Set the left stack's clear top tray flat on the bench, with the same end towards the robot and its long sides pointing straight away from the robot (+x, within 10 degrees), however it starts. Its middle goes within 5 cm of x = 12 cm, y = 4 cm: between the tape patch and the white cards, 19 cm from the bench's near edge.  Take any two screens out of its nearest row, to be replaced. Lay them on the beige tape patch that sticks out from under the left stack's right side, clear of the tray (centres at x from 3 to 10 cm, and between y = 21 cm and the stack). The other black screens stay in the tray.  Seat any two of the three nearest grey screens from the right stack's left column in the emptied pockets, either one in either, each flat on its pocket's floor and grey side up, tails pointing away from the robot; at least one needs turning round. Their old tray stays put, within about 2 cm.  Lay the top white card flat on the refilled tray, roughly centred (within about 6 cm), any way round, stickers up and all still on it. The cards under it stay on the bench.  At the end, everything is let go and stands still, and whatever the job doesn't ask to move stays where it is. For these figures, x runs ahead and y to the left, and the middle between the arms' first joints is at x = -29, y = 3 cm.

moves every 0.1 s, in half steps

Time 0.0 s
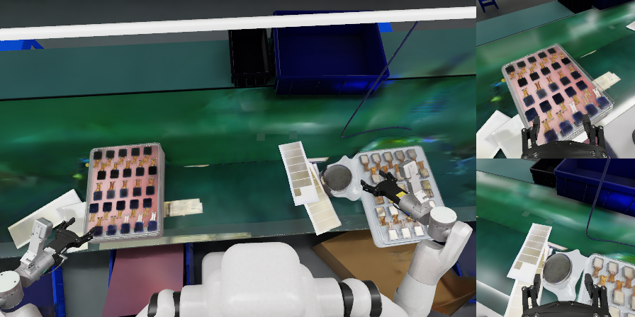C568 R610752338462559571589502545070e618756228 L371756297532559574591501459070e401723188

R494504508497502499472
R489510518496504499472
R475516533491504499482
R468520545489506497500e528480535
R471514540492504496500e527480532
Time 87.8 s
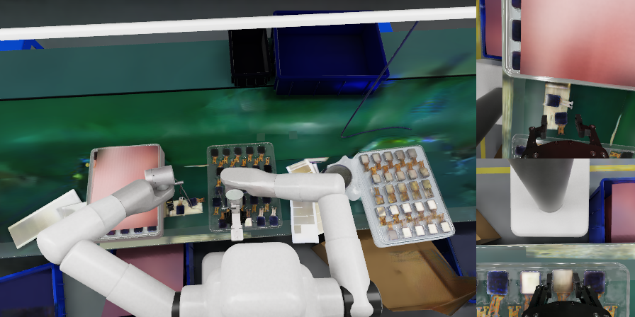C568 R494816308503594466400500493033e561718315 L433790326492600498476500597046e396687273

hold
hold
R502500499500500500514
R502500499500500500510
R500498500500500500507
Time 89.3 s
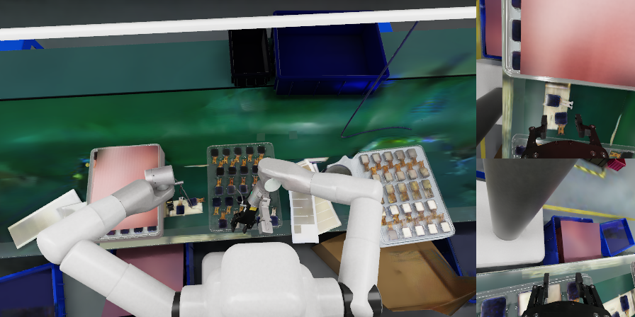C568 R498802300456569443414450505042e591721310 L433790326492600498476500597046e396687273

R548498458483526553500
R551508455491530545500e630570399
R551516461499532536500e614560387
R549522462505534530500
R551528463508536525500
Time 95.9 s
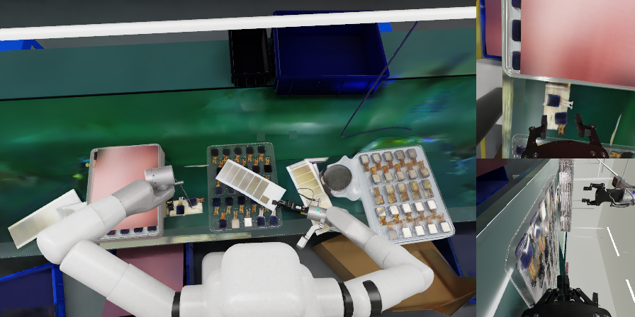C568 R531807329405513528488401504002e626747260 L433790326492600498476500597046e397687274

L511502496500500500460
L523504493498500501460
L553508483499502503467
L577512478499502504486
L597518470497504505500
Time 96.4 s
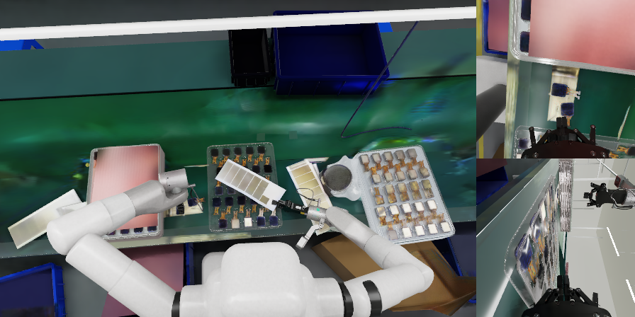C568 R530807329405513528488401504002e626747260 L444792323489599498475499597000e401688279

L605520467497504505500
L597522470
L584522474497504503500e566494557
L570522476e575480554
L562522485502502506500
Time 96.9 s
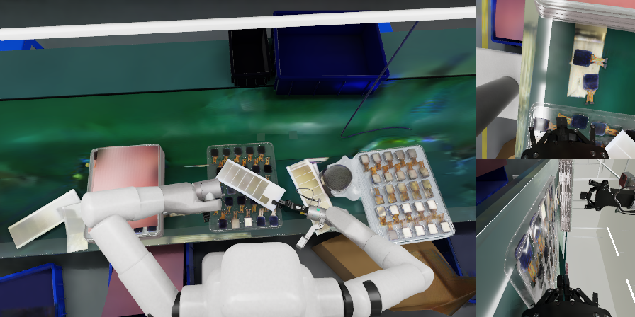C568 R530807329405513528488401504002e626747260 L466797316486599496475500597000e415692294

L568532483500502506500
L580540475497502505500e589512552
L583550472497502505500e607508548
L580556475500504506500
L568552477500504506500
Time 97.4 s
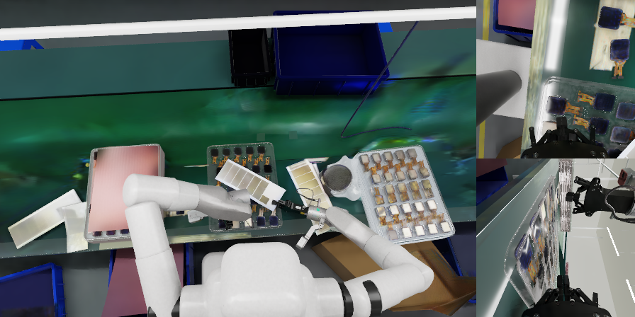C568 R530807329405513528488401504002e626747260 L486808310482598496475500597000e437695305

L558542478e592510520
L538528486e568500508
L520516496
L509508501
L504504501
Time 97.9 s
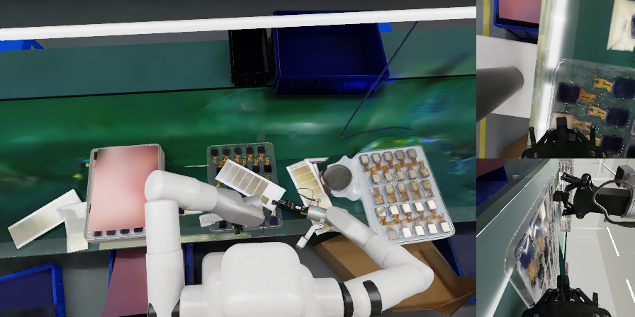C568 R530807329405513528488401504002e626747260 L493814308481598496476500597000e449697307

hold
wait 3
L502504499
L504506499
L504504499
L504504499
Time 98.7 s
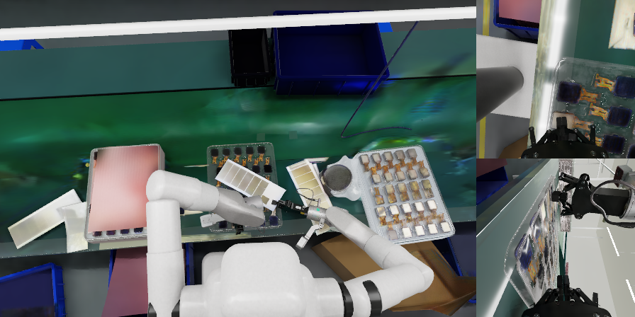C568 R530807329405513528488401504002e626747260 L494815308481598496476500597000e450697307

L506506500
L504506499
L502504499
L500504500
L500506500
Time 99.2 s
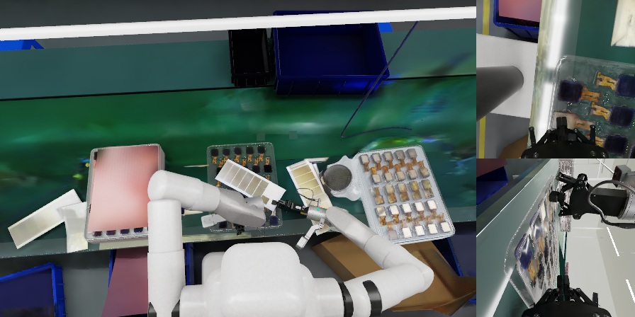C568 R530807329405513528488401504002e626747260 L494816307481598495476500597000e450698307

L500508500
L501506502
L501506502
L501506502
L500506500
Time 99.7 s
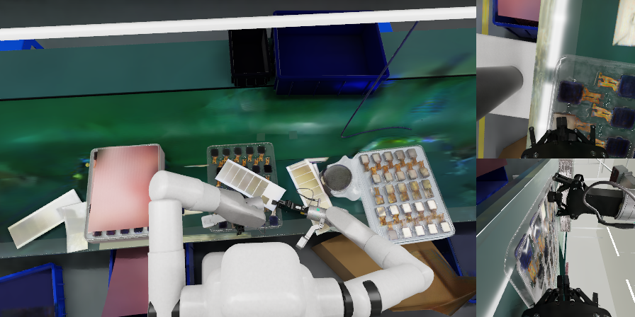C568 R530807329405513528488401504002e626747260 L494817307481598495476500597000e451699308

L500506500
L500500500
hold
hold
L500496500
L500494500
L500496500
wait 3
L500500500
L501504502
L501508502
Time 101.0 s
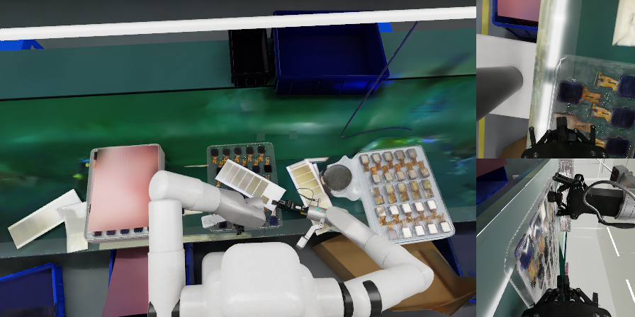C568 R530807329405513528488401504002e626747260 L494817308481598496476500597000e451699308

L501510502
L499508503
L499504503
L499502503
hold
L501502502
L501500502
L499498503
L500500500
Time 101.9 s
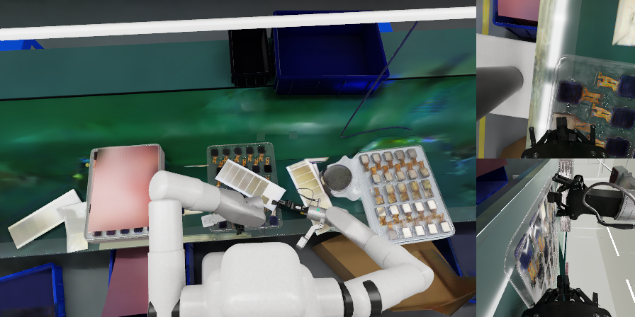C568 R530807329405513528488401504002e626747260 L494817308481598495476500597000e451700308

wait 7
L501500502
hold
L499500503
L499500504
L499500504
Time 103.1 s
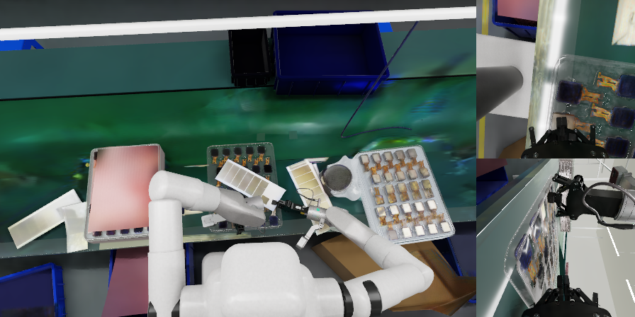C568 R530807329405513528488401504002e626747260 L494817308481598495476500597000e451699308

L500502506
L499502504
L499500504
L499500504
L499500504
L500500500
hold
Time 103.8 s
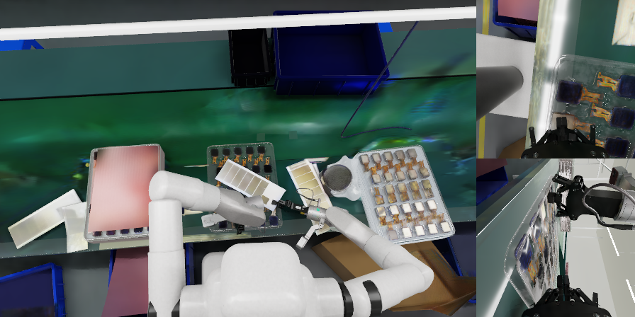C568 R530807329405513528488401504002e626747260 L494817308481598495476500597000e451700308

hold
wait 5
L499500503
L500500506
L500500506
L499498509
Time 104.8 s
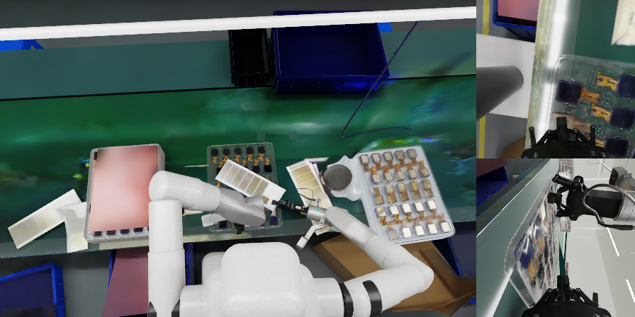C568 R530807329405513528488401504002e626747260 L494817308481598495476500597000e451700308

L499498509
L500498508
L499500504
L500502500
L499506498
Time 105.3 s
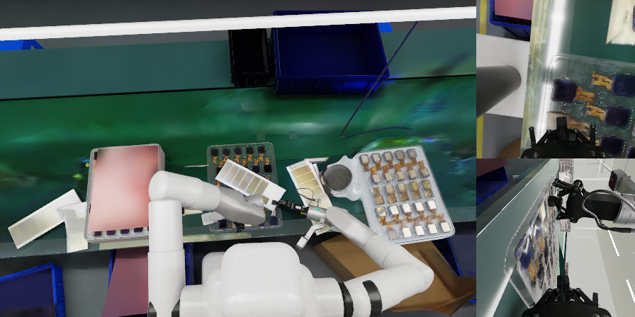C568 R530807329405513528488401504002e626747260 L494817310481598496476499597000e451700308

L499506498
L500500500
hold
L500498500
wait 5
L500492500500500500540
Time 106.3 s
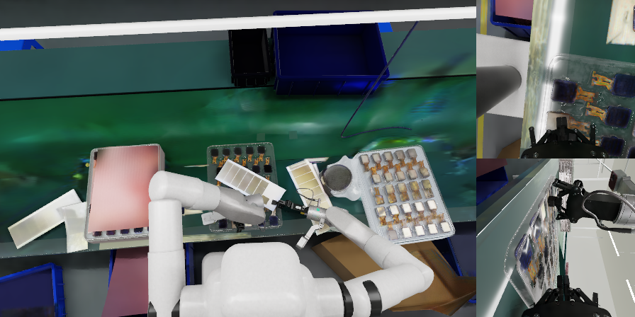C568 R530807329405513528488401504002e626747260 L494817310481598495476500597004e450700308

L500482500500500500540
L499478503502500499533
L497478503503500501514
L499486498500492500500
L500494500500486500500
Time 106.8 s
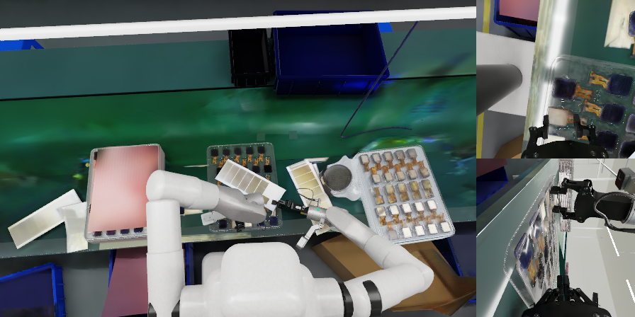C568 R530807329405513528488401504002e626747260 L494813309481598495472500596041e450696307

L500498500499470503500
L499498503499458503500
L500496506501452502500
L497496505501446504500e489502499
L496496508501444504500e480510502
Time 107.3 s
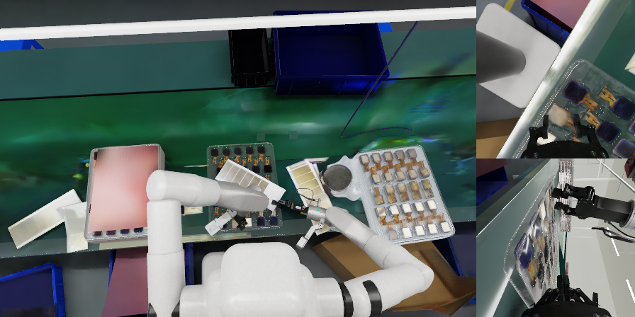C568 R530807329405513528488401504002e626747260 L494812309483598486435500576041e450694307

L502498499498440501500
L501500502499434503500
L497500505499432503500e458520500
L495502506499434503500e439534500
L503504495496432499500
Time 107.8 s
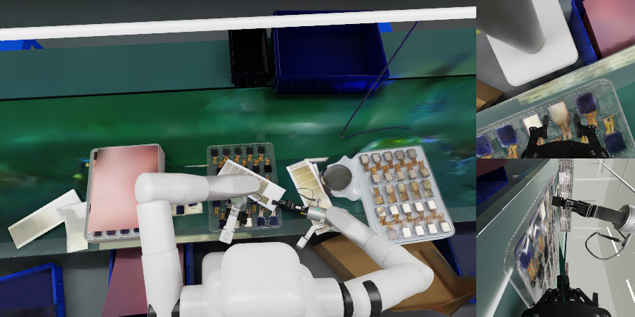C568 R530807329405513528488401504002e626747260 L495812309494597477403500523041e442698306

L503504495497444499500
L499502498498456501500e461522495
L496502495496472501500e465526496
L504502492497482497500
L503500495497492499500
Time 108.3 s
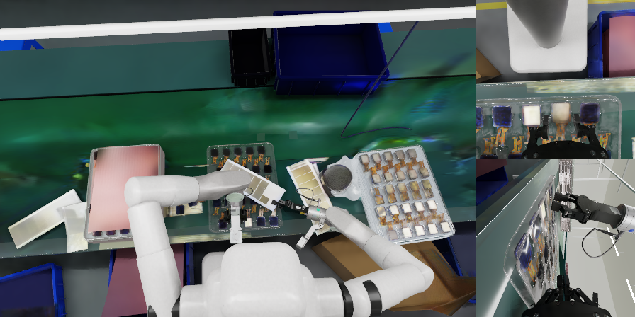C568 R530807329405513528488401504002e626747260 L495813309501597475400500493041e435701305

L501500496
hold
L501500496
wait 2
L501504496
L501508496
L501510496
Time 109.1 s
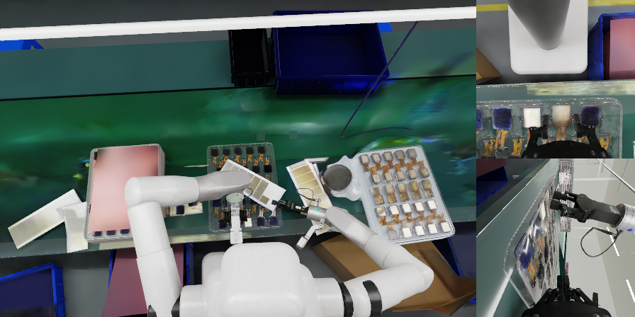C568 R530807329405513528488401504002e626747260 L495813309502597474400500493041e435702305

L499508498
L497508499e491516499
L498508501e491518499
L500506500
L501506502
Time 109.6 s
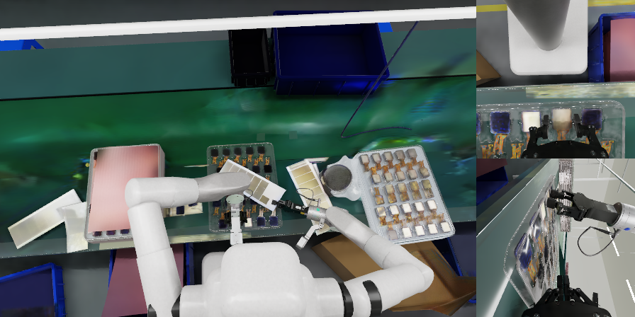C568 R530807329405513528488401504002e626747260 L495815308502597474400500493041e434705306

L499506503
L499506503
L499508503
L499508503
L498508501
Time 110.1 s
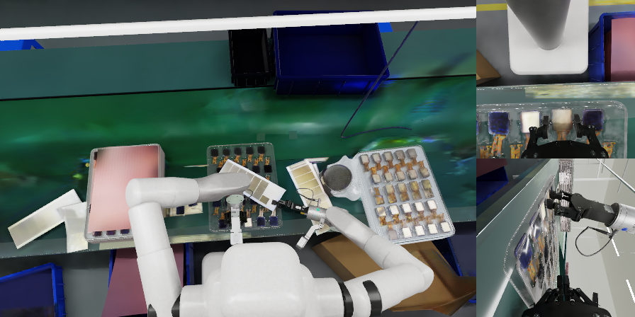C568 R530807329405513528488401504002e626747260 L495816308502597474400500493041e434705306

L498508501
L500500500
hold
hold
L498498501
L498496501
L500496500
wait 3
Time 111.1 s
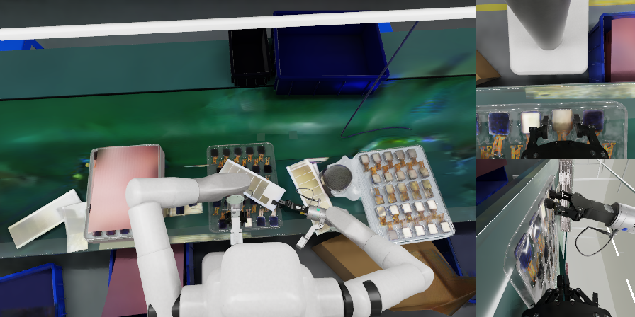C568 R530807329405513528488401504002e626747260 L495816308502597474400500493041e434705306

L499498503500500500484
L499498503500500500484
L499500503500500500490
L500500500500500500494
L500500500500500500494
L500500500500500500493
L499500503
L497498505500500500504
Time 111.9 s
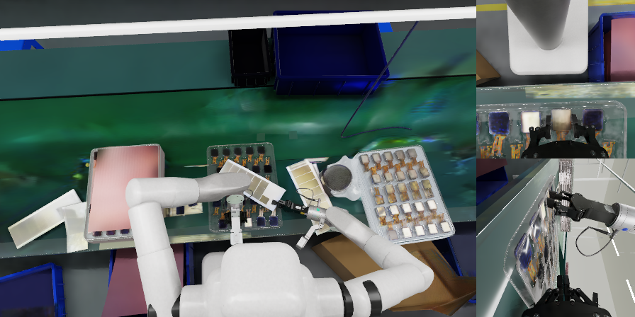C568 R530807329405513528488401504002e626747260 L495816308502597474400500493033e434705306

L497498505
hold
hold
L501500502500500500490
L500502500500500500514
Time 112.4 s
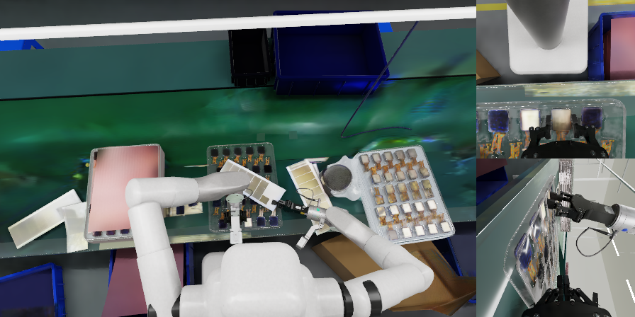C568 R530807329405513528488401504002e626747260 L495816309502597474400500493034e434705306

L500502500500500500510
L500500500500500500506
hold
L500492500
L500484500
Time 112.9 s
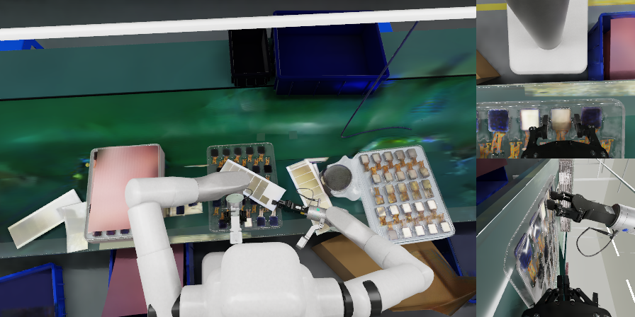C568 R530807329405513528488401504002e626747260 L495815309501597474400500493042e434705306

L500478500
L500474500
L501480502
L503486501
L502492499
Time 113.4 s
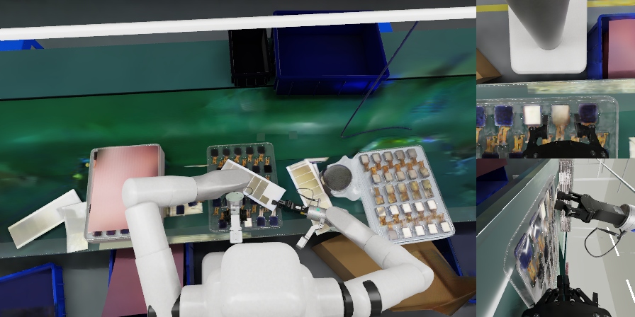C568 R530807329405513528488401504002e626747260 L495811309502597474400500493042e433702305

hold
hold
hold
R500502500498500492539 L496490499
R500502500495500485539 L492480500502502499500
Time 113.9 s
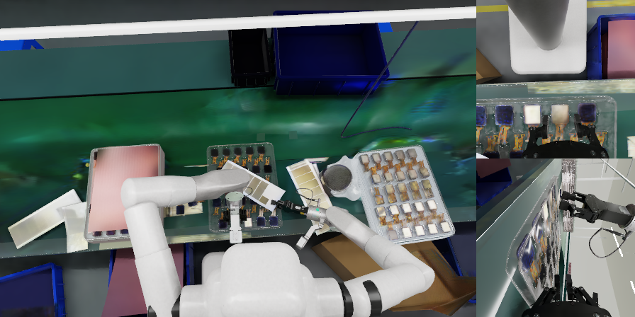C568 R530807329406518528484402506020e626745260 L494809309502597474400500493042e432700304

R503498501494498473530 L482458503504504499500
R503498501491498465510 L474440504506506500500
R504502501490500461500 L463434507506508500500
R504500501490500461500 L454438508506510500500
R502496499491498463500 L442448508508510500500e457450461
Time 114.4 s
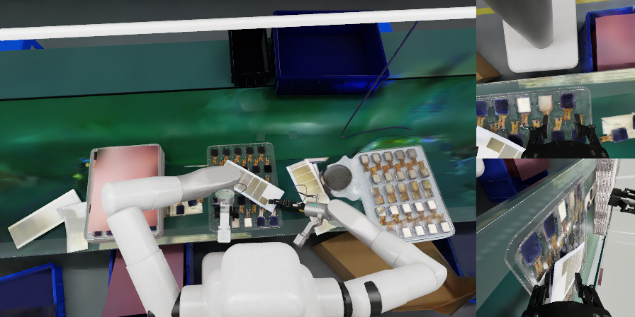C568 R531809328417550524452413516039e631738260 L485795310500598478400500501042e423691299

R501492502493498464500 L433456506508514500500e451454457
R499492504494500468500 L435466506506512500500
R497492505494500473500 L443472505504510501500
R511492501497498482500 L461482502503508501500
R520490496500498492500 L475488501
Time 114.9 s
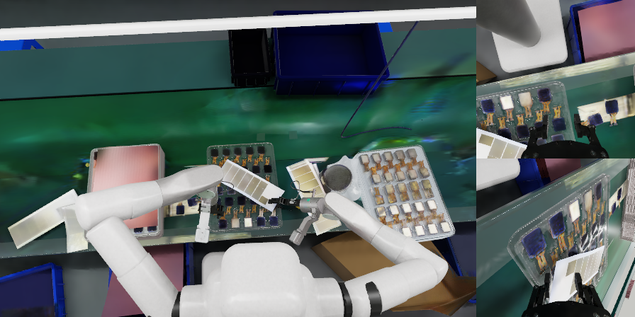C568 R533809328431570519433428520039e631735263 L472788311498598483401500510042e413685290

R541496491 L487494500
R549494489 L494498502
R552476486
R552458484
R546448488
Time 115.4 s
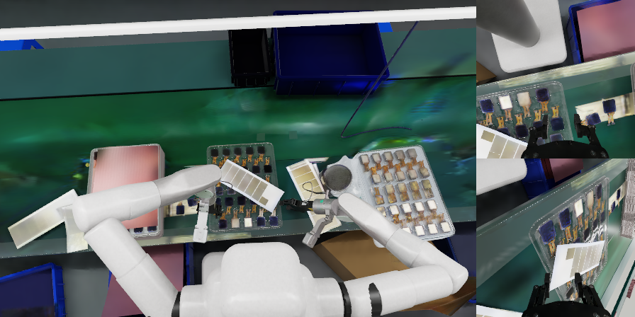C568 R544802325432570519433429520039e636724258 L471787311498598483401500510042e413684289

R543448491
R529462493
R520474498
R510488499
R504496501
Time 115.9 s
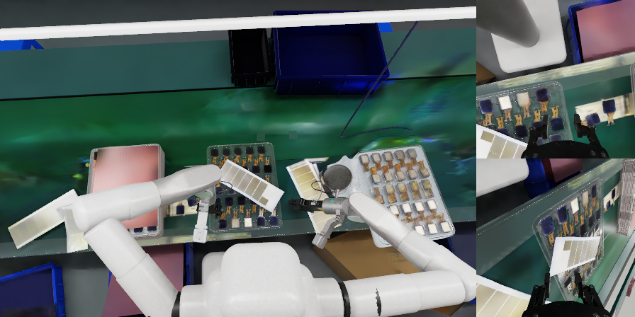C568 R549795323432571519432430521039e639715254 L471787311498598483401500510042e413684289

hold
hold
hold
hold
hold
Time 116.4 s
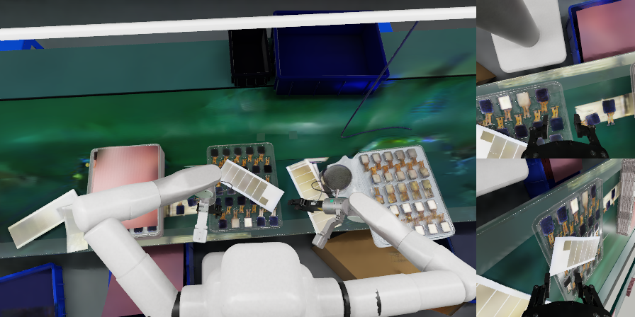C568 R549795323432571519432429520039e639715254 L471787311498598483401500510042e413684289

hold
hold
hold
hold
hold
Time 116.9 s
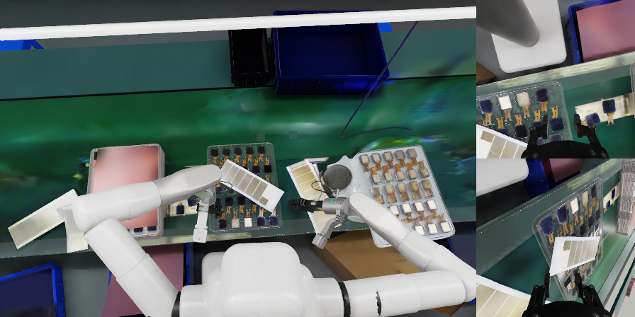C568 R549795323432571519432429520039e639715254 L471787311498598483401500510042e413684289

hold
hold
hold
hold
hold
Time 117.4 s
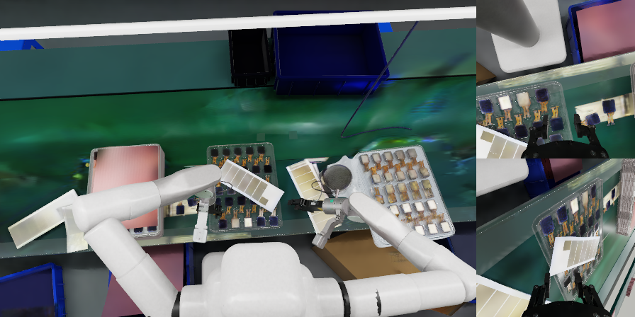C568 R549795323432571519432429520039e639715254 L471787311498598483401500510042e413684289

done
